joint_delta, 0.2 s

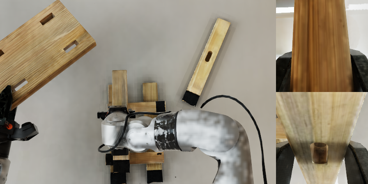R joints -90 -17 99 3 -22 6 65, 300 32 64, 41 -1 -91, 0 100 -1, 35. L joints -52 84 -108 -6 -7 9 59, 339 258 134, 98 -17 -1, -1 0 -100, 26. Camera 91 0 948, 28 -1 -96, -4 -100 0

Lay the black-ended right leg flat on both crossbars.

R516510513508485511489465 L500500500500500500500474
